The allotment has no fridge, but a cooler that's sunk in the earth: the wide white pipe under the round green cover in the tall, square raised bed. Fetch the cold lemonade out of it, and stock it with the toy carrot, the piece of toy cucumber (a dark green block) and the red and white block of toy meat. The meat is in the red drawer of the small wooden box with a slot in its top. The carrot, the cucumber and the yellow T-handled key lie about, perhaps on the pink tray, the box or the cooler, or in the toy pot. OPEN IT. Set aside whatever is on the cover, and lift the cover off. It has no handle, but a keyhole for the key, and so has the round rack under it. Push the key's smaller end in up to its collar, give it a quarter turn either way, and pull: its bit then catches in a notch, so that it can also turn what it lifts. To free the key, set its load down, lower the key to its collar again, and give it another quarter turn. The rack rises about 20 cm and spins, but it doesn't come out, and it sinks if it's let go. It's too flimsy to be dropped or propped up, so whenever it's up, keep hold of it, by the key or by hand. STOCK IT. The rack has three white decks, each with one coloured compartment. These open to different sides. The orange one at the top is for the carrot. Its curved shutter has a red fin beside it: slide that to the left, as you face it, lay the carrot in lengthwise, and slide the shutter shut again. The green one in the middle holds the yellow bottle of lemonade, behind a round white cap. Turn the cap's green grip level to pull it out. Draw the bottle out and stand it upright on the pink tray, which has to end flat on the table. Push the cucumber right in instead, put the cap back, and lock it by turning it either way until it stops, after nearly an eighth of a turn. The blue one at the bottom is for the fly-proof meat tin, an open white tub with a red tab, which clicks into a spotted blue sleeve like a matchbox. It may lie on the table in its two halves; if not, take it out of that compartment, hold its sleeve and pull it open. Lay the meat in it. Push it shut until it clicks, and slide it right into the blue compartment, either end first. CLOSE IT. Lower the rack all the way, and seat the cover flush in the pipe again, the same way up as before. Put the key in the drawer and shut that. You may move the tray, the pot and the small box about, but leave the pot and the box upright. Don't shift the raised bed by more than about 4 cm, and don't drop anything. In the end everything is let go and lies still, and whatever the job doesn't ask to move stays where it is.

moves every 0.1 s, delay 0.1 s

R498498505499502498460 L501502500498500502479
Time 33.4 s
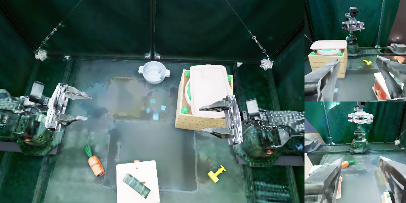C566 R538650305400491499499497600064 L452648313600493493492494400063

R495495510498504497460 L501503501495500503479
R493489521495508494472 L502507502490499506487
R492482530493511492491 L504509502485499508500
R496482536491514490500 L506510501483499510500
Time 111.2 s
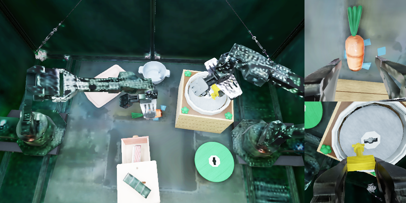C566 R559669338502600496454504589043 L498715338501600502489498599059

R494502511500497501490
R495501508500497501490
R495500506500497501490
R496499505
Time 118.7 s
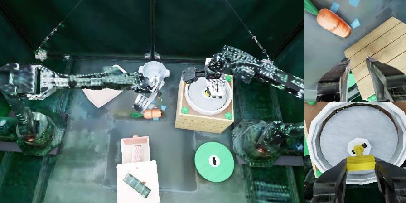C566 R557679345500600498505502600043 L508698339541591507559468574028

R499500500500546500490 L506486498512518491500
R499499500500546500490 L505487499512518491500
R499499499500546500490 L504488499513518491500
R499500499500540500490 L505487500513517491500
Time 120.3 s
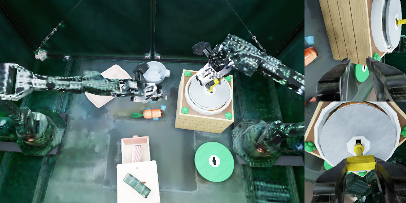C566 R557668345501600499585500553043 L513685338579560511561424478028

R499465498 L504490499513508494500
R499460499 L504490499516509494500
R498467498 L504491499513508495500
R498466498 L504490499515508494500
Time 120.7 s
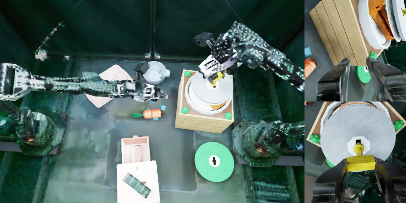C566 R557657345501600499585500553043 L513682338584553512554425462028

R499462498 L505489498517509494500
R499460499 L506486499520510493500
R499463498 L507486499522510492500
R499472498 L507485500522508492500
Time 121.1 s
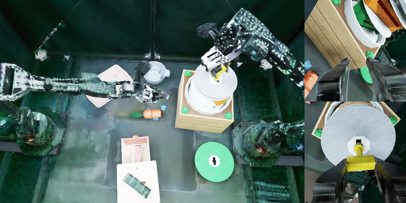C566 R557647345502600498585500553043 L515679338589545512543431441028

R499478498501500503490 L507485500520507492500
R499486498 L507486500519506492500
R499491499 L508486500521507492500
R498493498 L508487502522506493500
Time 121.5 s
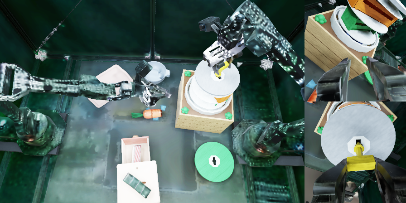C566 R557642345501600498585500553043 L517674338594532514530445423028

R498493498 L509488500522505494500
R499493499 L511489500522505494500
R498494498 L511489500522504494500
R499495499 L513487501522503494500
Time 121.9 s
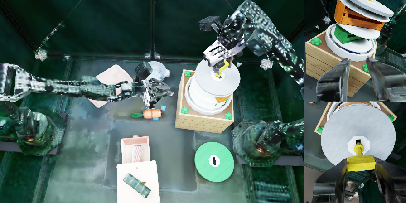C566 R557642345501600499585500553043 L519669339597520515521465409028

R499496498 L513485501520503494500
R499496498 L512487500514502494500
R499498498 L510489501512501495500
L510490501511501496500
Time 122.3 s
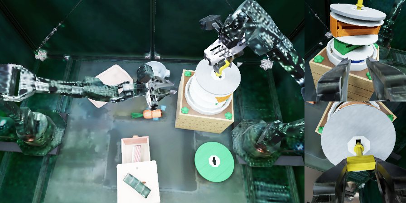C566 R557641345500600499585500553043 L522665339598511515517484403028

R499499498 L510491500510501496500
R499499498 L509490500510501496500
L508492500508501497500
L508492500507501497500
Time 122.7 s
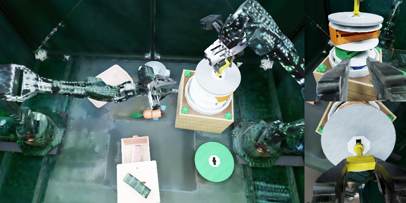C566 R557641345500600499585501552043 L524663339599506515516494401028

L508492501508501497500
L507493501506500497500
L506496500503500498500
L505497500
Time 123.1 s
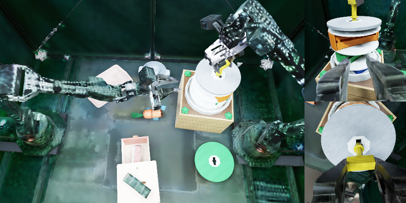C566 R557641345500600499585501552043 L525661339599503515515500401028

L504498500
L504498499
L504498499
L503498500
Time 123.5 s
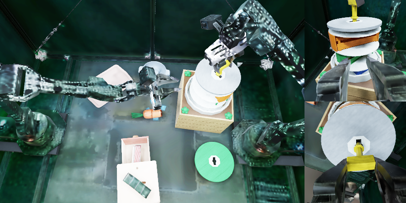C566 R557641345500600499585501552043 L525661339599502515515500401028

L502499499
hold
hold
hold
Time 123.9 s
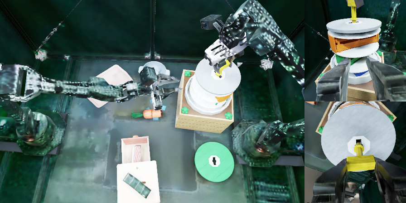C566 R557641345500600499585501552043 L526660339599502515515500401028

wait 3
R499500500500490500490 L499501502
R499501500500479500490 L499502502
R499501499500466500490 L499503502
R499501499500459499490 L499502503
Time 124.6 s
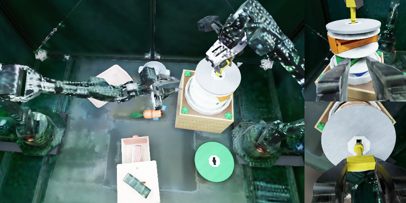C566 R557640345499600499575501566043 L526660339599501515515501401028

R499501499500455499490 L499502503
R499501499500455499490 L499502504
R499501500500455499490 L498503505
R500501500500455499490 L498503505
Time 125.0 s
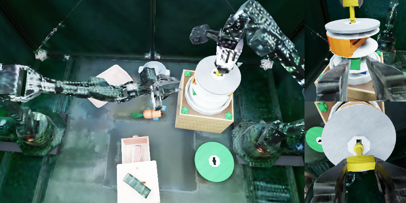C566 R557640345499600498529502596043 L526660339599501514514501401028

R499502500500454499490 L499501504
R500502500500454499490 L498502505
R499503501500455499490 L499502504
R499504501500455499490 L498502503
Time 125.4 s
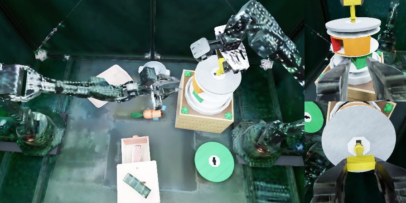C566 R557640345500600497471502596043 L526660339599501514514501401028

R500504501499455498490
R500504501499455499490
R500504501500462498490
R500505501500469498490
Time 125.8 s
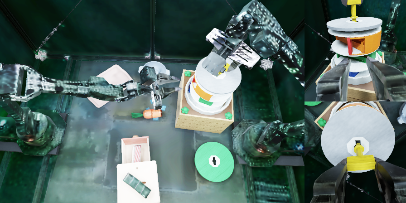C566 R557639345501600497424502565043 L526660340599501515515501401028

R499506501499482498490
R500505502499492498490
R499505502
R499505502
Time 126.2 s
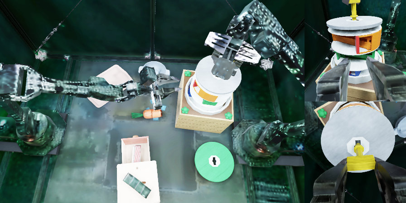C566 R557639345501600497412502548043 L526661340599502515515501401028

R499505502
R499505502
R499505502
R499505502
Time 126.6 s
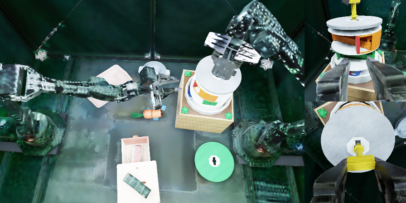C566 R556639345501600497412503547043 L526661340599502515515501401028

R499505502
R499505502
R500503501
R500502501
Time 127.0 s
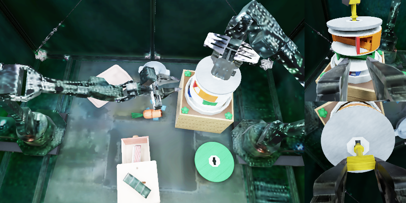C566 R556640345502600497412503547043 L526661340599502515515501401028

R500503501
R500502501 L501498499
R500502501
R500501501
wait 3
L504499500
L508498501501499500500
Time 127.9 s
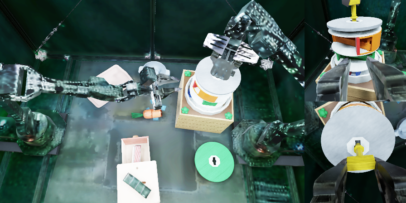C566 R556640345503600496412504546043 L526661340599502515515501401028

L517500500500497500500
L523501498500495500500
L518500496
L518501494
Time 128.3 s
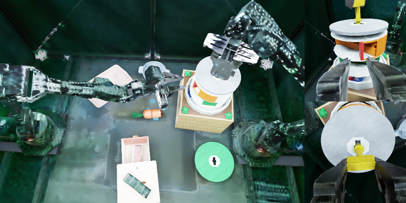C566 R556640345503600496412504546043 L530660341598501520520501402028

L518500498500499500500
L515501499
L513501498
L512499497
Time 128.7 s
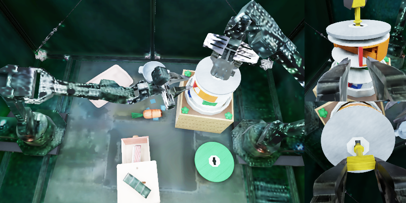C566 R556640345503600496412504546043 L535660341598501522522500402028

L511501497
L511499498
L510499498
L510500497
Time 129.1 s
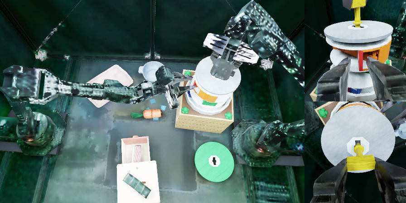C566 R556640345503600496412504546043 L538660342598501521521500402028

L509499498501500500487
L507499498501500500487
L505498497501500500493
L504500496
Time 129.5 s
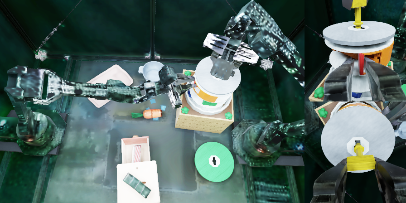C566 R556640345503600496411504546043 L541661342598502522522500402015

L503499496
L503499495
R500500501501494500490 L502499496
R499500501501487501490 L502499496
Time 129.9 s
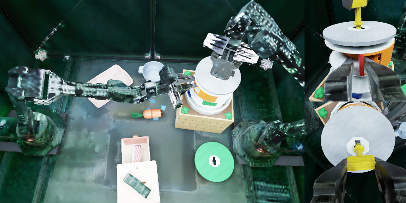C566 R556641345503600496411504545043 L541660342597502522522501403015

R500500501500479501490 L501500496
R500499501500473501490
R500499501500471501490 L500498502
R500498501501471501490 L499499504
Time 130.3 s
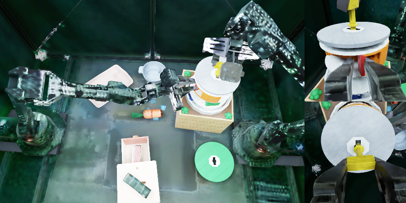C566 R556641345504600496402505518043 L541661340598502521521501402015

R499498500500471502490 L499499504
R500498501500471501490 L499501504
R500498501500470501490 L499499504
R499498500500470502490 L499500503
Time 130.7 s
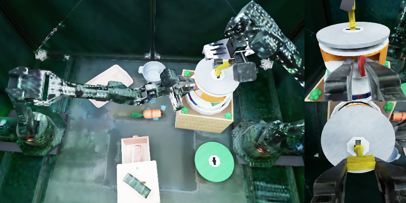C566 R556641345505600497403504475043 L541660340598502521521501402015

R500498500500475502490 L499498503
R499497500500479502490 L499500503
R499498500500488502490 L499499502
R499498500501496502490 L499499502
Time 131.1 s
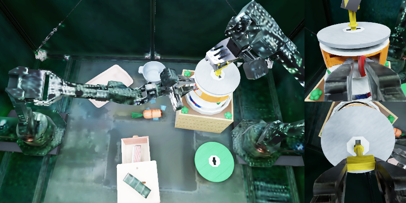C566 R556641345505600497413503451043 L541660340598502521521501402015

R499498500
R500498500
R499498499
R500498499
R500498499
R500498499
R500498499
R500497499
R500498499
hold
R500498499
R500498499
R500498499 L496500499499500500505
R499498499 L491500498500500500505
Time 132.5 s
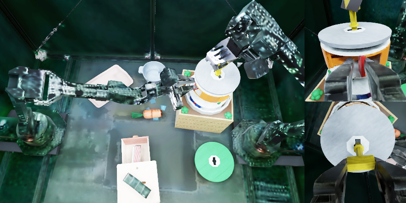C566 R556641345505600498414503450043 L541661341598502521521501402017

R500498499 L479499494
R500498499 L471499491
R500498499 L464502491499501501528
R500498499 L461509490498502503528
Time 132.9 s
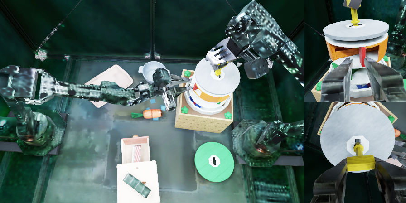C566 R556641345505600498414503450043 L534661340598502522522502402026

R500498499 L470509488498502503516
R500498498 L471514488498503505500
R500497498 L469519488498503506500
R500498499 L467522489498503506500
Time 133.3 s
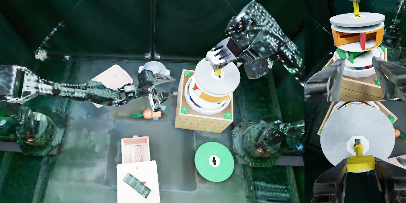C566 R556641345505600498414503450043 L522664339598506521521501402047

L467525489498503506500
R500498499 L467527490499503506500
R500498499 L468530490498503507500
R500498499 L469531491498503506500
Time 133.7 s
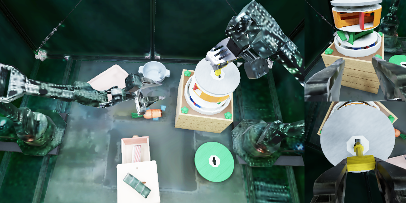C566 R556641345504600498414503450043 L510671338597513519519502402047

R500497499 L470533491498503506500
R500497499 L471532491499503506500
R500498499 L471535491498503507500
R500497499 L471536490498503506500
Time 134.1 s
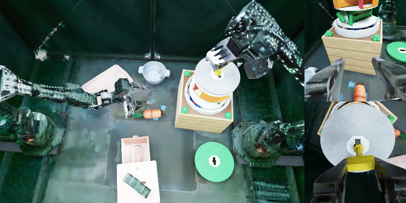C566 R556641345504600498414503450043 L499681338597519517517502401047

L472536491498502506500
R500498499 L473537491498502506500
R500498499 L474539491498503506500
R500498498 L474540492498503506500
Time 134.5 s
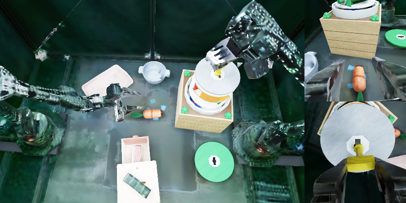C566 R556641345504600498414503450043 L489690337596524515515502401047

R500498499 L474544492498502507500
R500497499 L474544492498502507500
R500498499 L474545491497502508500
R501498499 L482533492497502506500
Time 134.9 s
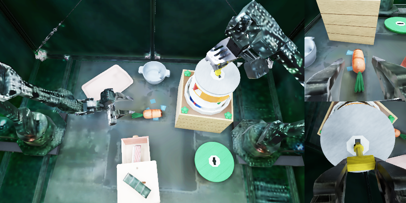C566 R556641345504600498414503450043 L481701336595528513513502401047

R500497499 L484530493498502505500
R500498499 L484531492498502505500
R500498499 L483531493498502506500
R500497498 L485528493498501506500
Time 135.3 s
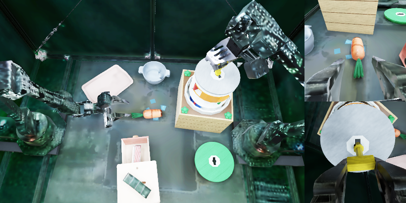C566 R556641345504600498414503450043 L476710336594531512512501401047

R500498499 L487524494498501505500
R500497499 L489521493499502504500
R500498499 L490519494499502504500
R500498499 L490518494499501504500
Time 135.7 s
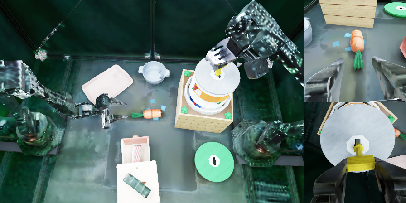C566 R556641345504600498414503450043 L473713336594533511512500401047

R500498499 L491518494499501505500
R500498498 L490518494499501505500
R500497498 L490518493499501505500
L492516494499501504500
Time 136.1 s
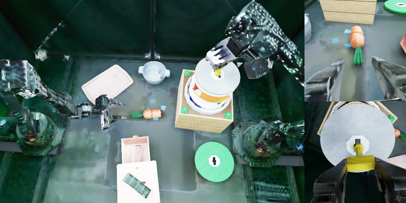C566 R556641345504600498414503450043 L472716335594534511512500401047

R500498499 L493513494499501503500
R500497499 L494512494499502504500
R501498498 L494511494499501504500
R500498499 L494511495499501504500
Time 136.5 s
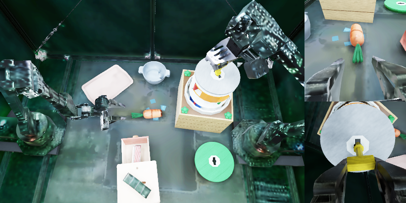C566 R556641345504600498414503450043 L471717335594534511511500401047

R500498499 L495511494499501504500
R500498499 L496508494499501503500
R500498499 L497506496
R500498499 L499502497
